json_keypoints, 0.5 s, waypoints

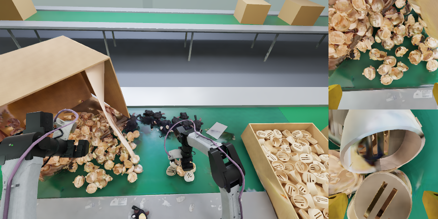R 349 -156 42, -6 -1 -100, 100 7 -6, 80. L 273 340 342, 49 -1 -87, -3 -100 -1, 94. Camera -66 2 907, 69 -5 -72, -4 -100 3
{"right": {"points": [355.7, -154.3, 161.6, 299.0, -159.4, 44.8, 398.4, -152.1, 38.9]}, "left": {"points": [213.6, 340.7, 446.3, 271.1, 282.8, 341.4, 274.5, 397.1, 342.5]}}

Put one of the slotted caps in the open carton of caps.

{"right": {"points": [355.6, -154.3, 161.5, 327.5, -157.4, 43.0, 369.6, -154.3, 40.5]}}
